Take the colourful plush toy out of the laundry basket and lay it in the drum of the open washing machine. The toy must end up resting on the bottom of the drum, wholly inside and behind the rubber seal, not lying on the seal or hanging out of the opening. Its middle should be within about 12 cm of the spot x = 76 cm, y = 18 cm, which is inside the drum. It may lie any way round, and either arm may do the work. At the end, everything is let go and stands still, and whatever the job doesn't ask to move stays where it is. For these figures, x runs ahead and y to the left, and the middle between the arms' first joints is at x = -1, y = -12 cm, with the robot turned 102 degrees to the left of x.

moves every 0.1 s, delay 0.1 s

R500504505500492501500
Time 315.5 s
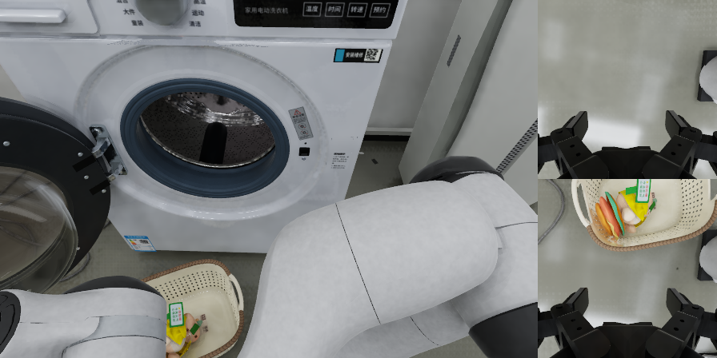C551 R442662272503600501599497516085e557578290 L464662148503600501598497518085e579579169

R499508509500484501500
R499514517500472502500
R500520523501463502500
R501525527501457503500
R502527527501453503500
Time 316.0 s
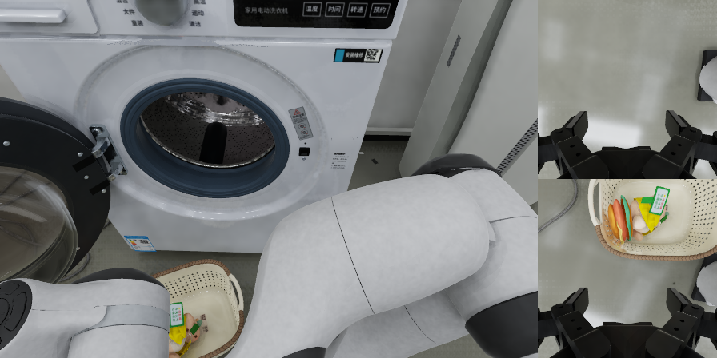C551 R441664276502600501591498542085e557578292 L464662148503600501598497518085e579579169

R503526526501452504500
R503525525500451504500
R504524525500451505500
R504524524500450505500
R505524524500450505500
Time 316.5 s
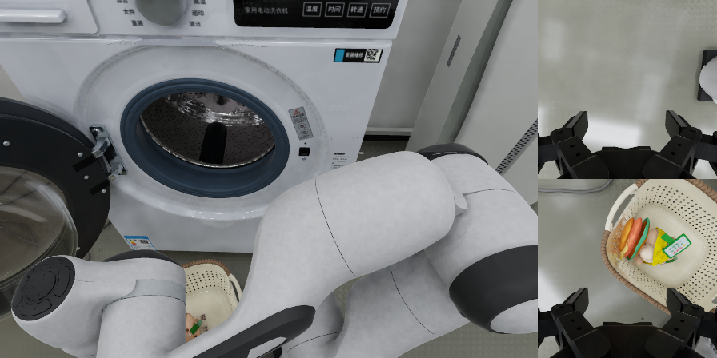C551 R440672286499600501557500582085e556579298 L464662148503600501598497518085e579579169

R505524522500450505500
R504526523500451505500
R503528523499451505500
R503531524499452504500
R503533524499452504500
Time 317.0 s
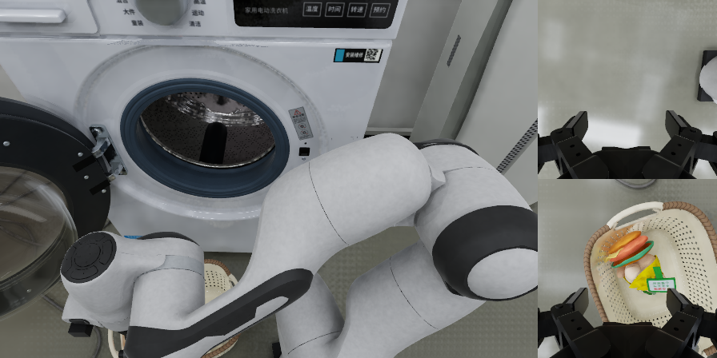C551 R439681298494600499499501600085e557581306 L464662148503600501598497518085e579579169

R502531520500458504500
R501529517500464503500
R500520509501476502500
R500513503501485501500e493502512
R499509500502492500500e493500508
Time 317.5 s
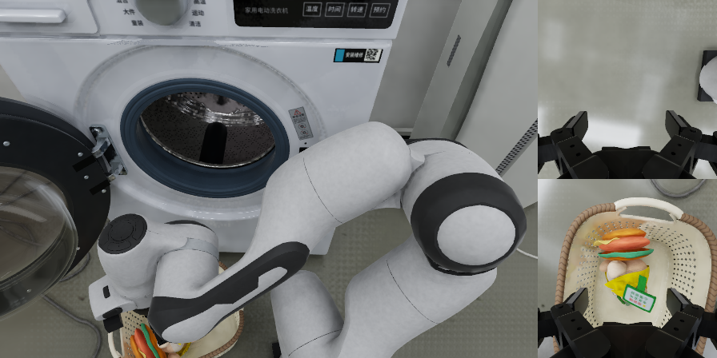C551 R440691307491599493451501587085e556583313 L464662148503600501598497518085e579579169

R499507499502495500500
R499506499502496500500
R499505500502497500500
R500505500
R500504500
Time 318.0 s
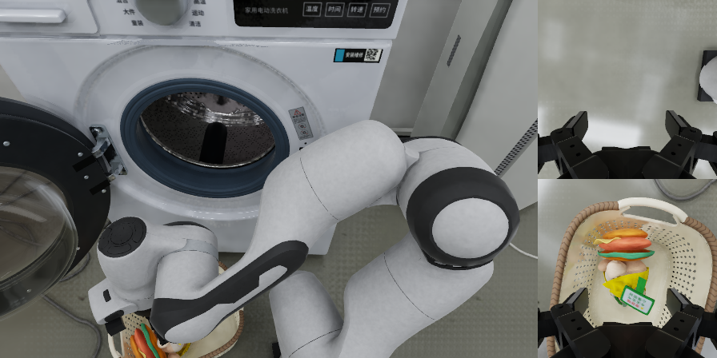C551 R440692306491599494447500585085e556584314 L464662148503600501598497518085e579579169

R500503500
R500502501
hold
hold
hold
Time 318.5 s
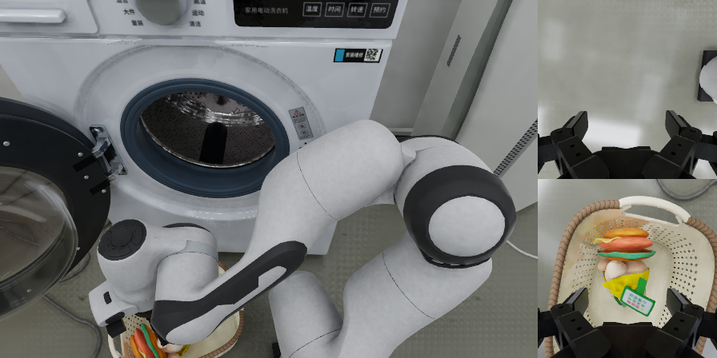C551 R440693306491599495446500584085e555583314 L464662148503600501598497518085e579579169

hold
hold
R499510500
R498520500
R497536499
R497548498
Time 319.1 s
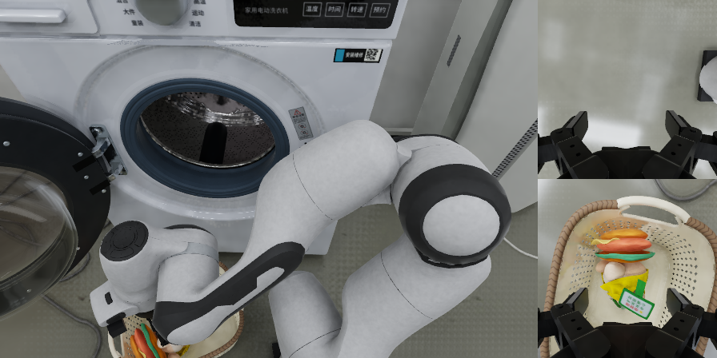C551 R439695306490599494446499584085e552582314 L464662148503600501598497518085e579579169

R497553497
R497554499
R497546501502500497500
R498538502502500498500
R498529501e450492486
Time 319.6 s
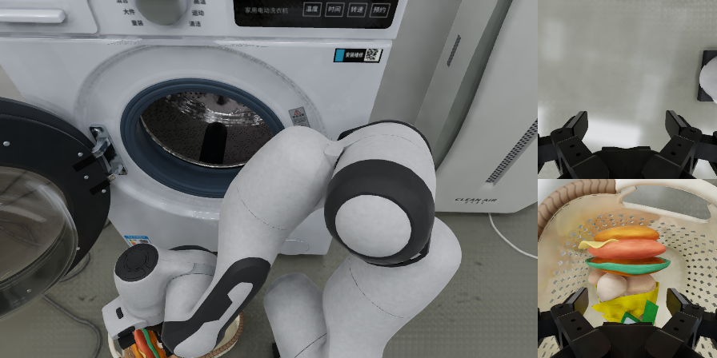C551 R438713305490599494446500584085e533576311 L464662148503600501598497518085e579579169

R497523500
R498515499
R498508499
R498502500
R497500500
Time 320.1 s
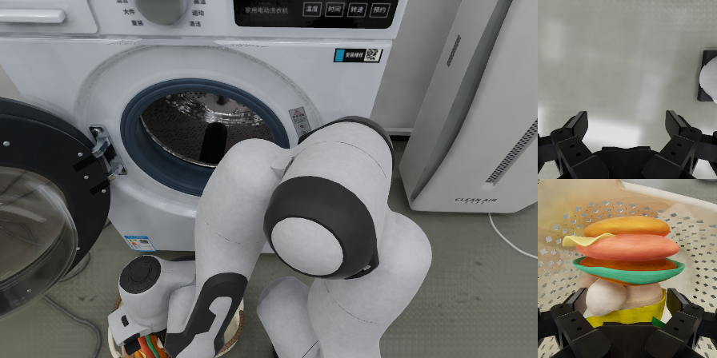C551 R438720305490599496445498583085e520574308 L464662148503600501598497518085e579579169

R497499499
R498499499
hold
hold
hold
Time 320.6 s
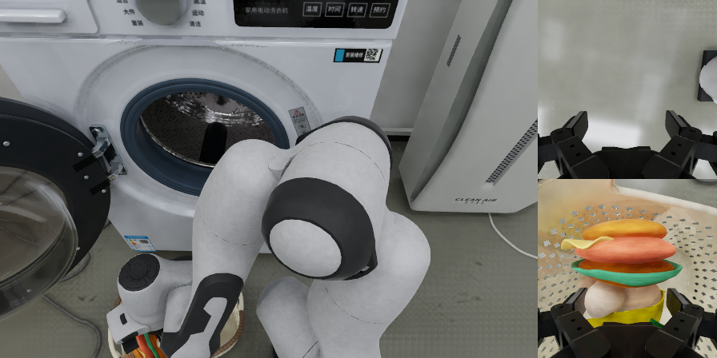C551 R437720305490599494446499584085e519573308 L464662148503600501598497518085e579579169

hold
R501500500500500499460
R501500500500500499460
R501500500500500499460
R503501499500499499460
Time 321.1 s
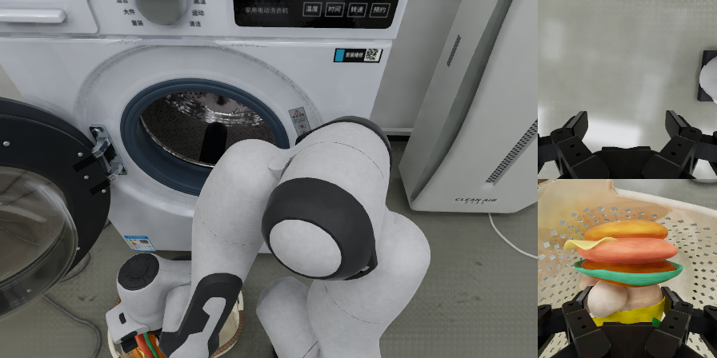C551 R437720305490599494446499584071e519573308 L464662148503600501598497518085e579579169

R503501499500499499460
R503501499500500499460
R503487499
R504473500
R504451501501501500490
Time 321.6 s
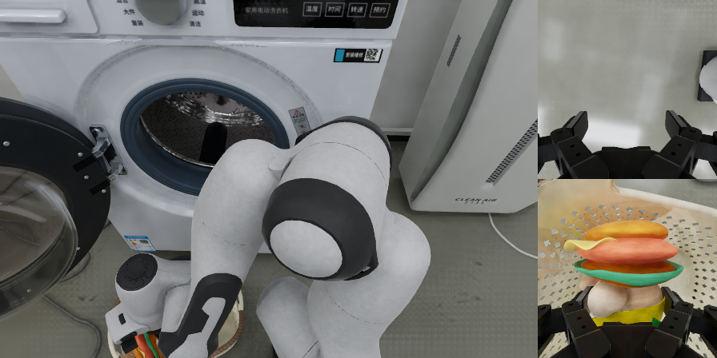C551 R438719305492600495446500584071e521574308 L464662148503600501598497518085e579579169

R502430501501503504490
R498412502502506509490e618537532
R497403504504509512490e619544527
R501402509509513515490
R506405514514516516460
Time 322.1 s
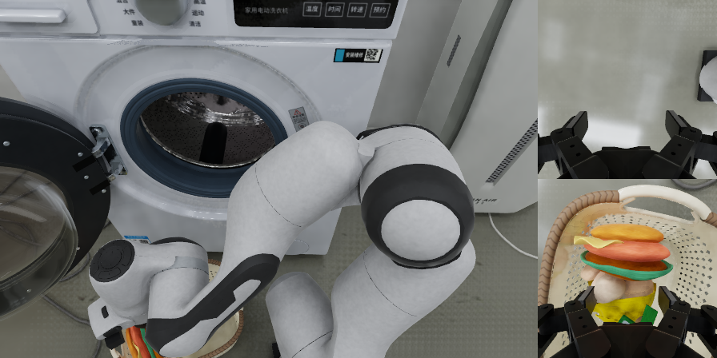C551 R439702305497600498447500585068e542578312 L464662148503600501598497518085e579579169

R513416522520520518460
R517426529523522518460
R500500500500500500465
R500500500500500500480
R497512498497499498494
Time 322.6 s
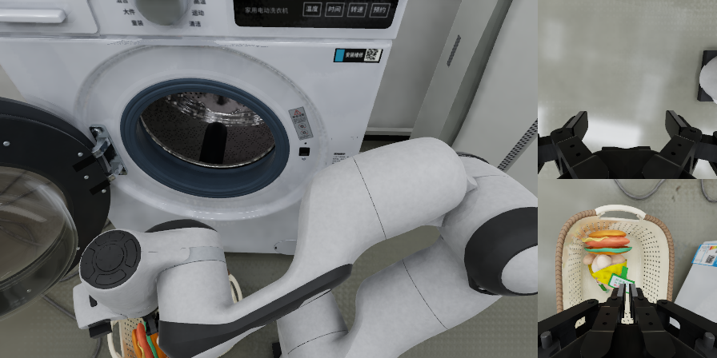C551 R442674307485598514461481590003e569590310 L464662148503600501598497518085e579579169

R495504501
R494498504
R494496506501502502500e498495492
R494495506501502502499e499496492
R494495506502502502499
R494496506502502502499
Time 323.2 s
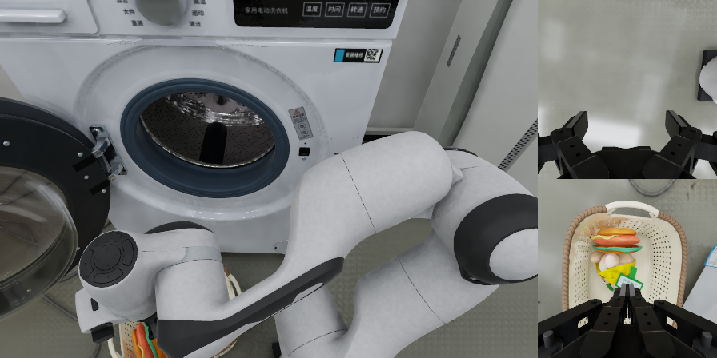C551 R442677306488599511459484590001e567589312 L464662148503600501598497518085e579579169

R495498505502502502499
R497499504
R499500502
hold
hold
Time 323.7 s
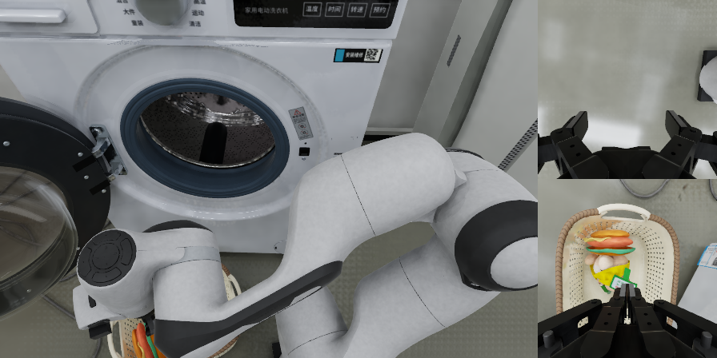C551 R441676308486598514460482590001e566588310 L464662148503600501598497518085e579579169

hold
hold
R500507499496500499540
R499514500493500498540
R498524502489500496540
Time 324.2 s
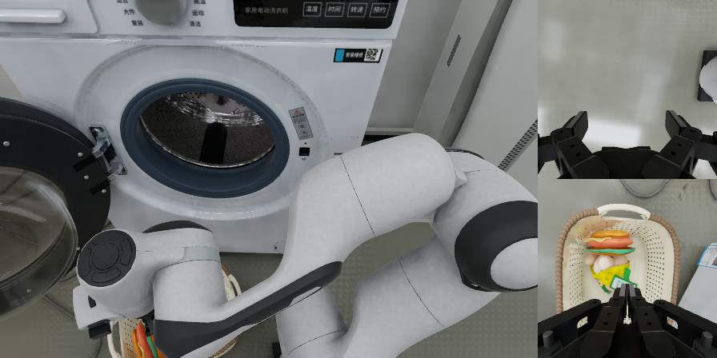C551 R441676307487598513461483590009e565588310 L464662148503600501598497518085e579579169

R498533504485499495540
R497538504483498493540
R496540503483497493540
R495539503483496493532
R494538503484496493520
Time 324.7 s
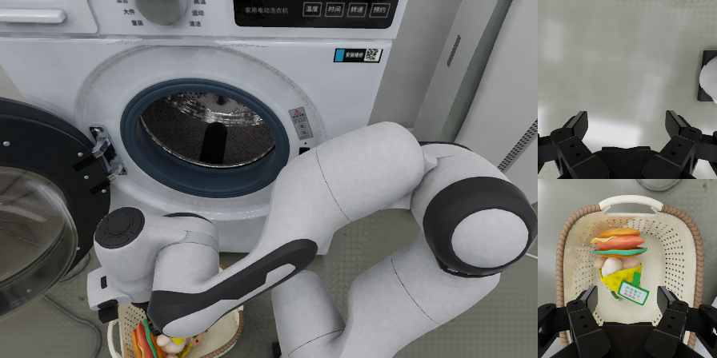C551 R441688309492599494463502593071e559585313 L464662148503600501598497518085e579579169

R494533503486496494507
R494529503488496494500e461494520
R495519501492496496500e473497515
R496511499495496498500
R498505497497496499500
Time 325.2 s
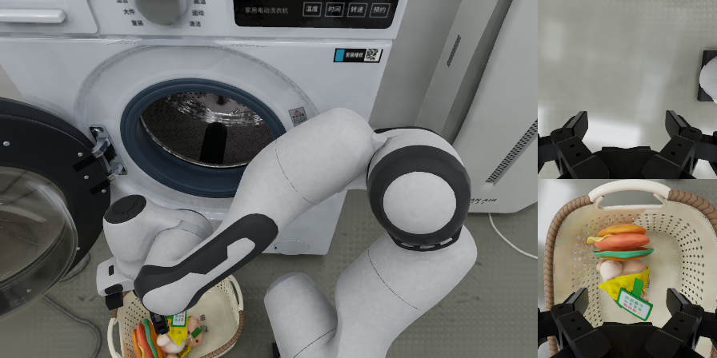C551 R440698311498598479463519591085e547582319 L464662148503600501598497518085e579579169

R499503496498496500500
R500503495498496500500
R501503495498496500500
R501502496498497500500
R500502497
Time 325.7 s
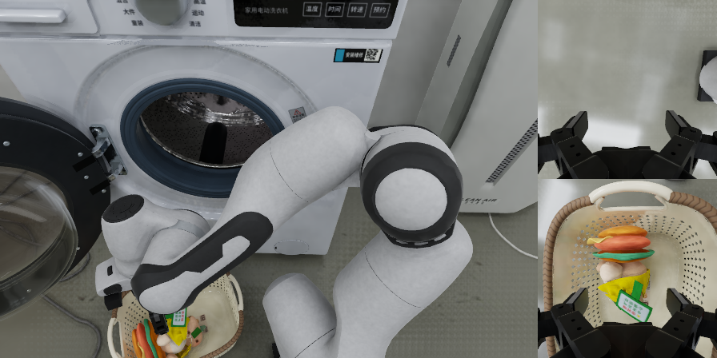C551 R439699311499597478461520590085e545582320 L464662148503600501598497518085e579579169

hold
hold
hold
hold
hold
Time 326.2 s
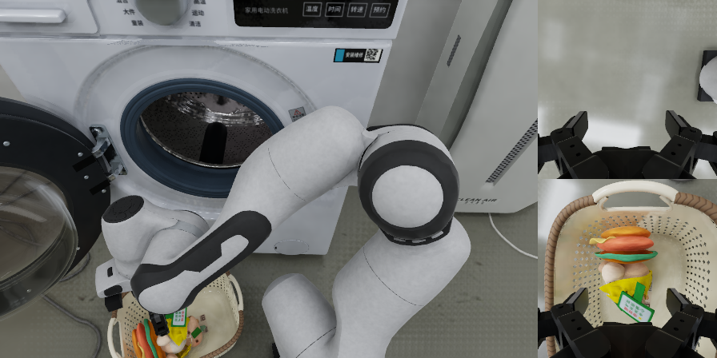C551 R439699310499597477460521589085e545582320 L464662148503600501598497518085e579579169

R500510498
R500521497
R500536493
R502549490
R504550489
R505546491503500498500
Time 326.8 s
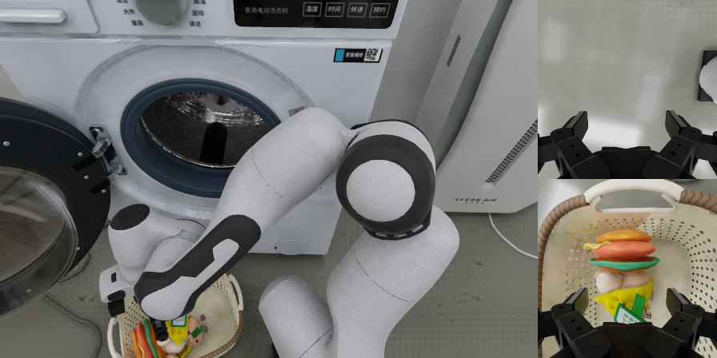C551 R438707308497597474460522589085e538581321 L464662148503600501598497518085e579579169

R505536494504499498500
R504528496503499498500
R505522495
R505520495
R505514495
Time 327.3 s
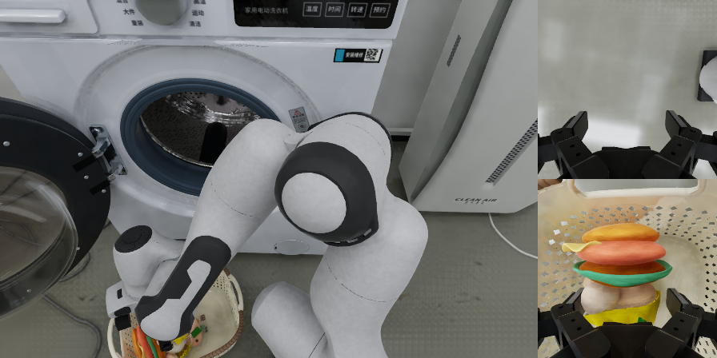C551 R438719306498597477460521589085e523577318 L464662148503600501598497518085e579579169

R505510496
R505506496
R505504496
R505503496
R505503496
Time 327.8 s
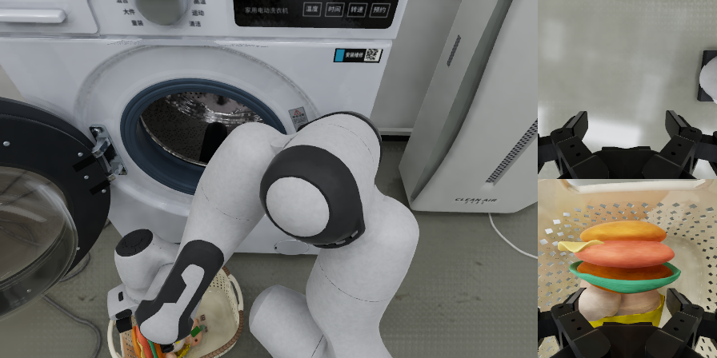C551 R437721306498597477460520589085e519577318 L464662148503600501598497518085e579579169

R505503496
R505503496
R504502497
R502501498
hold
hold
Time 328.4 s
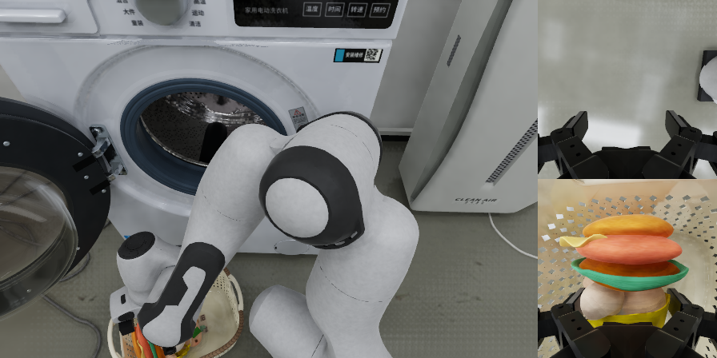C551 R439722305499597477460521589085e519577318 L464662148503600501598497518085e579579169

hold
R499499500500500500460
R499499500500500500460
R499499500500500500460
R500500500500500500460
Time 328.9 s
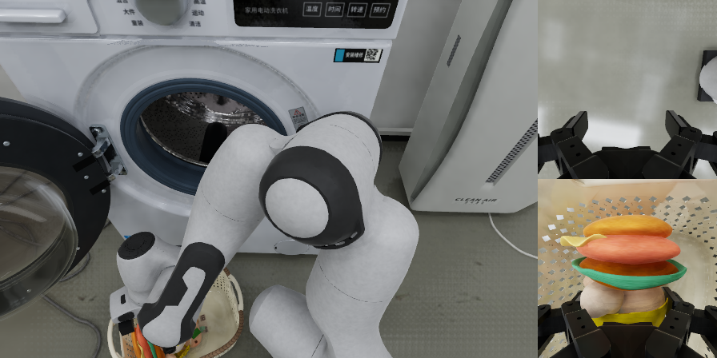C551 R439722305499597477460521589072e519577318 L464662148503600501598497518085e579579169

R500500500500500500460
R500499500500500500460
R500496500
R500493500
R500488501
R502484501
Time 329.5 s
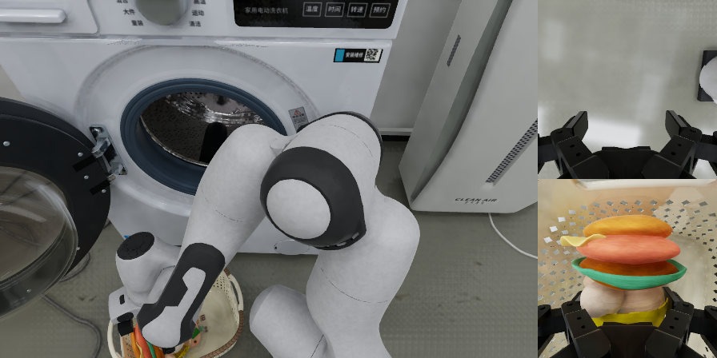C551 R438721305498597477459520589072e519577317 L464662148503600501598497518085e579579169

R502486500
R502489499
R501492498
R500493497
R500494496
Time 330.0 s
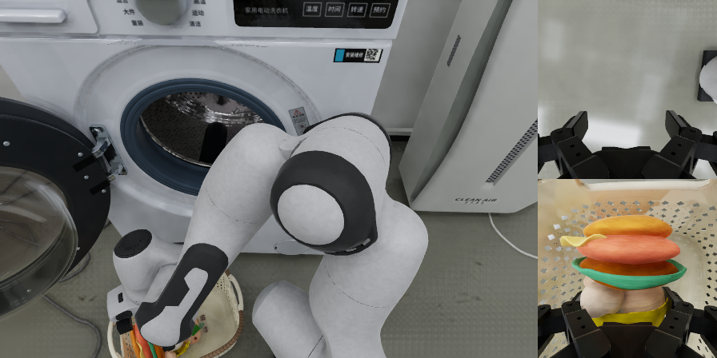C551 R439719306499598479459519589072e522576315 L464662148503600501598497518085e579579169

R500494496
R499493496
R498494497
R498495498
R498497499
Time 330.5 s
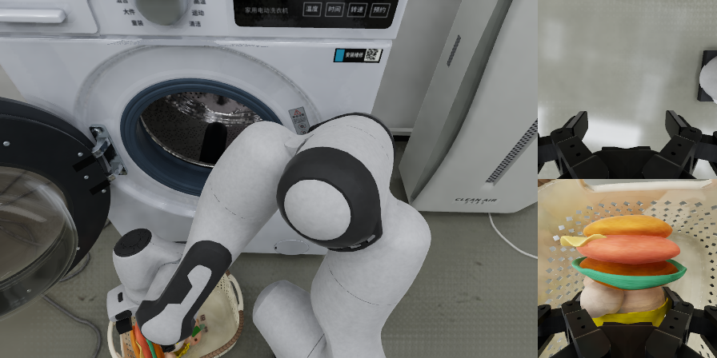C551 R439718305500597478460520589072e524577317 L464662148503600501598497518085e579579169

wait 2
R501502502
R501502503
R501502503
R501502503
R501502503
R501502503
R501502503
R502490503
R504477504
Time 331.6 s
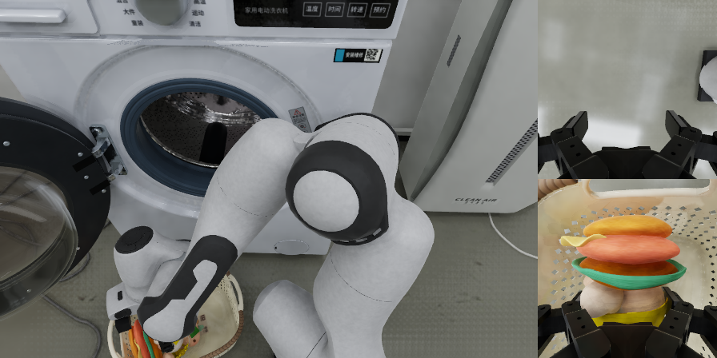C551 R439717305498597476460521589071e526578319 L464662148503600501598497518085e579579169

R504458504502501501490
R503442501502502503490
R503428499503505506490
R503419497504507508490
R507416499508509510490
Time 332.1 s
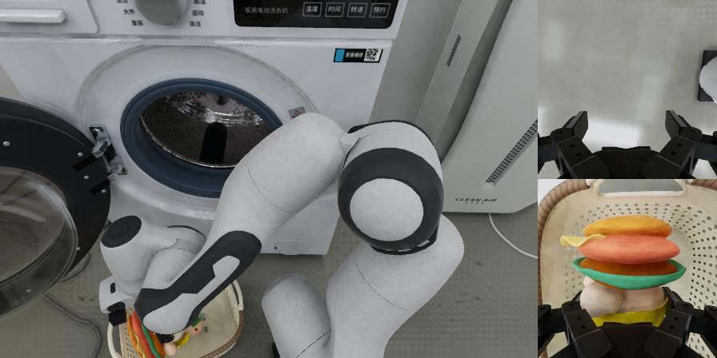C551 R441703308501599484463515591071e541579316 L464662148503600501598497518085e579579169

R511417502511511511490
R517425507516513512490
R522433511519515513490
R525441513522516513490e569544472
R528447513523516513490e561544471
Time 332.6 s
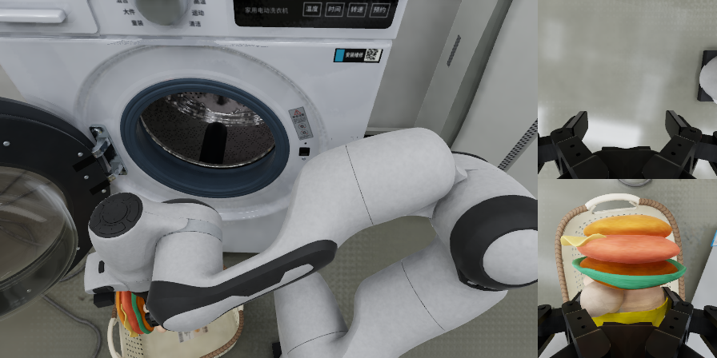C551 R445674313490599505478493597071e569590309 L464662148503600501598497518085e579579169

R528450513523516512490
R528450513523516512490
R527450515524516512490
R527451516525516512490
R525455518525516511490
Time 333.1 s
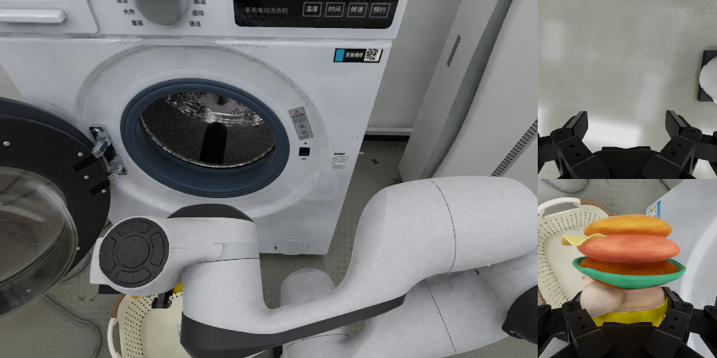C551 R454652321483590539504461592071e584601298 L464662148503600501598497518085e579579169

R523459519525516511490e520523471
R518466521525516510490e513515472
R514473522524516510490
R511478522524516509490
R510481523525516509490
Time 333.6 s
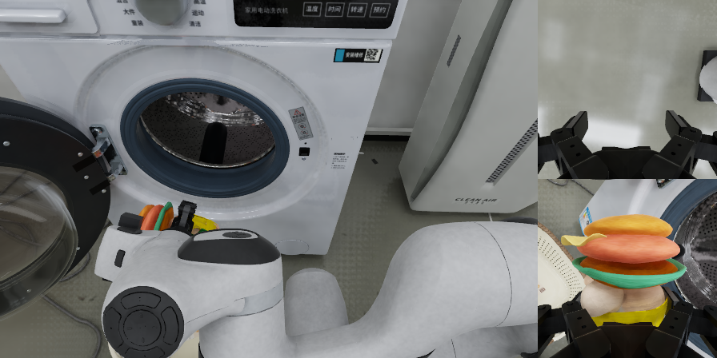C551 R460636329484572568529438573071e590607288 L464662148503600501598497518085e579579169

R510481524525517508490
R509482524525517507490
R507483522524516506490e483482464
R504485521522516505490e478476468
R501490517519513503490
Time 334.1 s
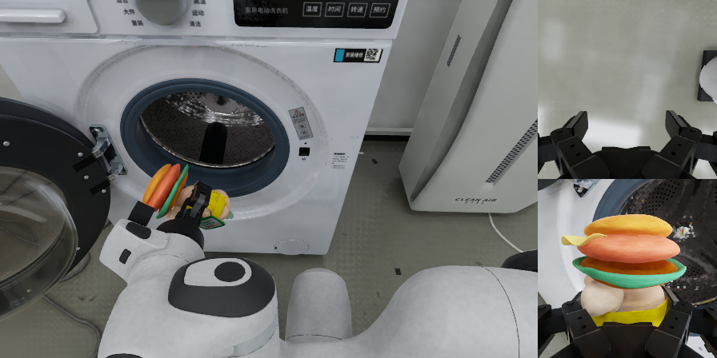C551 R466625339494544590553425540071e589606275 L464662148503600501598497518085e579579169

R499493515516512502490
R497500508510507499490
R496504503505504498490
R495506500502501496490
R495505498501500496490
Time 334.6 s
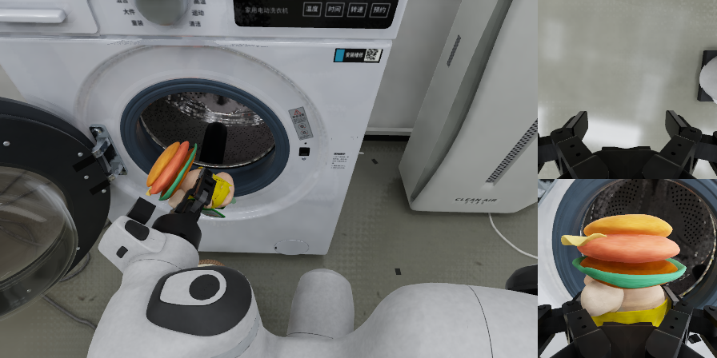C551 R468620345506526596563424517071e583601267 L464662148503600501598497518085e579579169

R495505498500500496490
R495506498500500496490
R495506498500500497490
R496505499
R498504499
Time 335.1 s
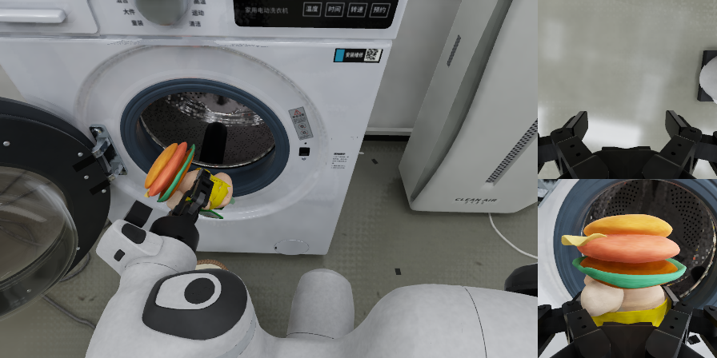C551 R467621345506525597561422516071e582599267 L464662148503600501598497518085e579579169

R499502500
hold
hold
hold
hold
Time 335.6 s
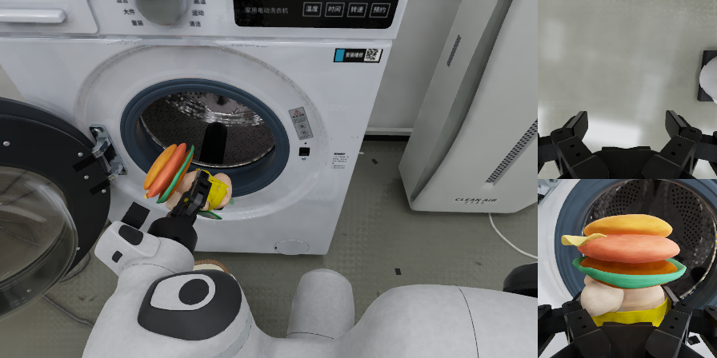C551 R466621345507525597560422516071e580598267 L464662148503600501598497518085e579579169

hold
R501502499
R501502499
R501503512
R502504524
R503506544
R503506559
R504508570502498498490
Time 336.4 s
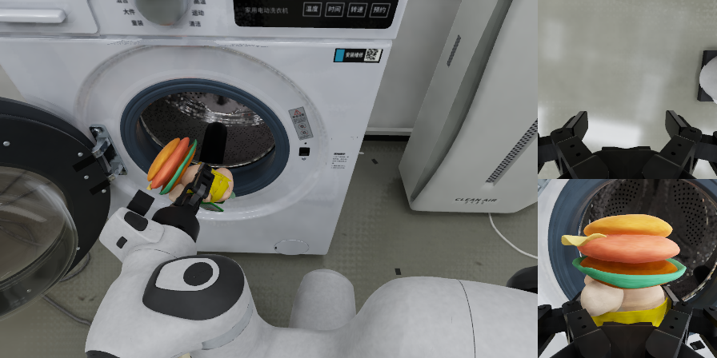C551 R467621349507526596562423517071e580598266 L464662148503600501598497518085e579579169

R503511574502498498490
R502513575502498498490
R500512575501498498490
R498510575
R496509577
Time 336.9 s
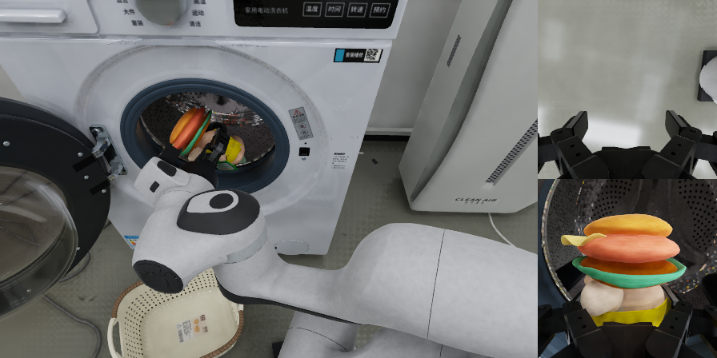C551 R472625378507525596562423516071e573591266 L464662148503600501598497518085e579579169

R499515576502504501490
R503521574502509504490
R506529569503515507490
R507533566503518508490
R509535565503520508490
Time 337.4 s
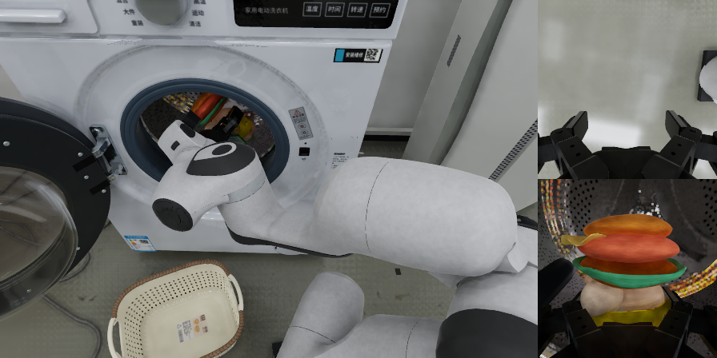C551 R476630401515526595567427510071e560580275 L464662148503600501598497518085e579579169

R510534565503521508490
R504537553496516508490
R497540540489512509490
R487540522482505509490
R483538510479500510490
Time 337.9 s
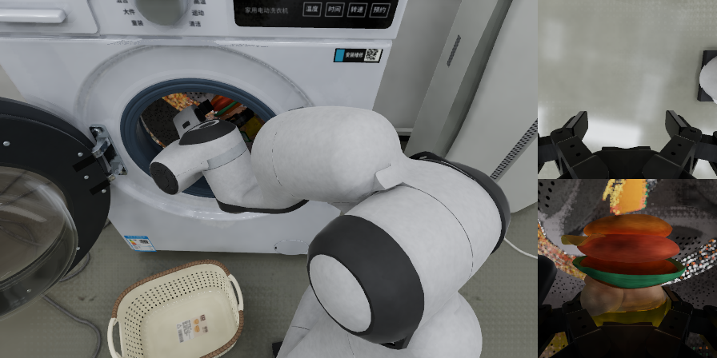C551 R482646422535535587577437494071e534571290 L464662148503600501598497518085e579579169

R482534502478496509490
R485531499478494508490
R487525498481494506490
R489522499484495504490
R491514499490496502490
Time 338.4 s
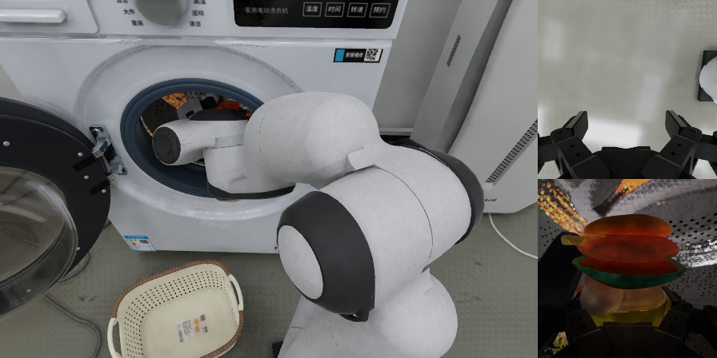C551 R478659423528560575585449510071e529571295 L464662148503600501598497518085e579579169

R492509500494496500490
R493505500497496499490
R493504500498496499490
R494503500498496499490
R495502501498497499490
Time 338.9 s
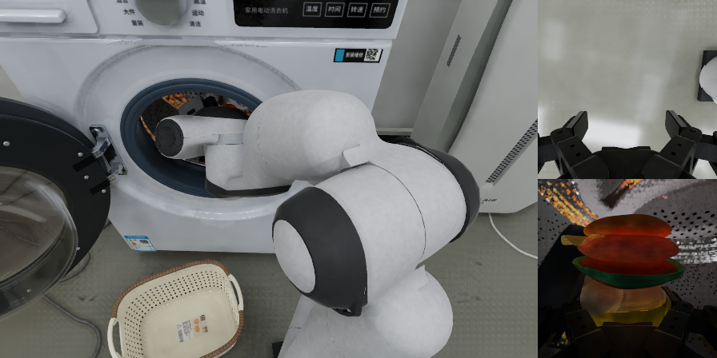C551 R477661423526565572586451513071e528571296 L464662148503600501598497518085e579579169

R496502501498497499490
R497501501
hold
hold
hold
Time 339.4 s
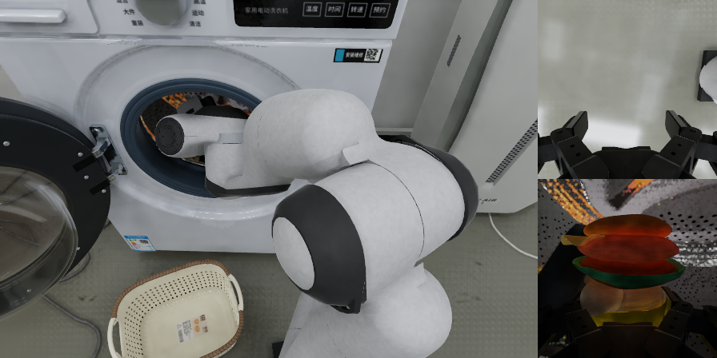C551 R476662423524566572586451516071e528571297 L464662148503600501598497518085e579579169

hold
hold
R501500500500501500515
R501500499500500500515
R501500499500500500515
R501500499500500500509
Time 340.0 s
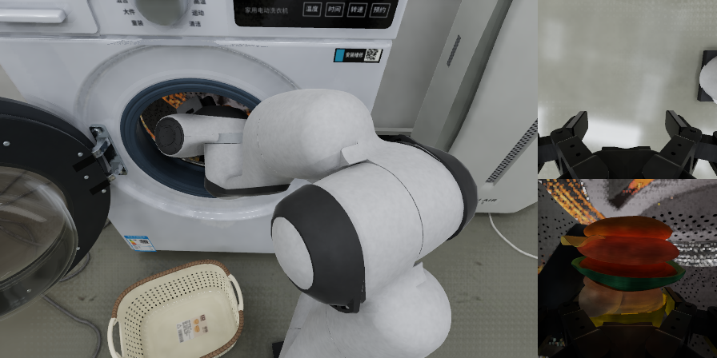C551 R476662423524566571586451516076e528571297 L464662148503600501598497518085e579579169

R501500499
R501500499
R498491492501501500500
R496482486502501499500
R496471482508502499500
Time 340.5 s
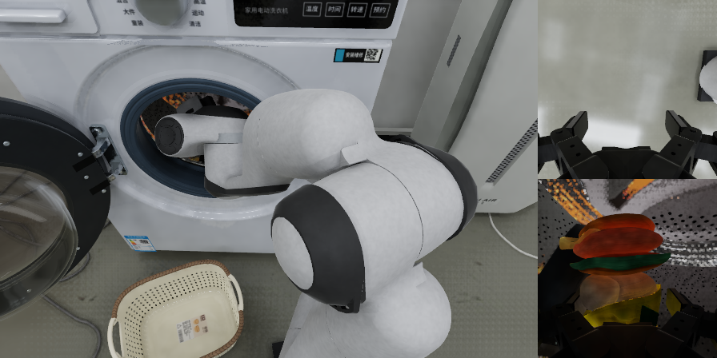C551 R476661423524566572585451516085e528571296 L464662148503600501598497518085e579579169

R497462478513504500500
R499454476520505501500
R502450475524505500500
R506452466522497498500
R509453459519489496500
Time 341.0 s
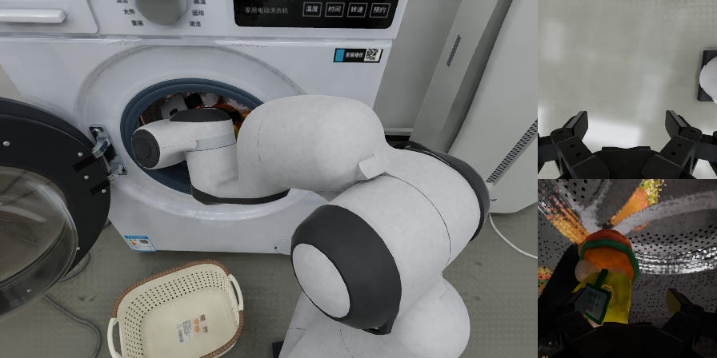C551 R472649418530552580584446505085e533572292 L464662148503600501598497518085e579579169

R511455449515484495500
R513455441512482494500
R511457431511483493500
R507458426511485493500
R506463422511489493500
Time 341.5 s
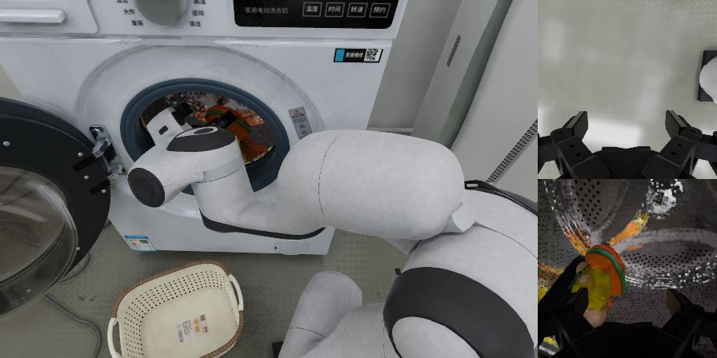C551 R470636402518540590578439512085e551576281 L464662148503600501598497518085e579579169

R505469421509492494500
R507479421505495495500
R508485421503497496500
R509489427502498497500
R510490433501499497500
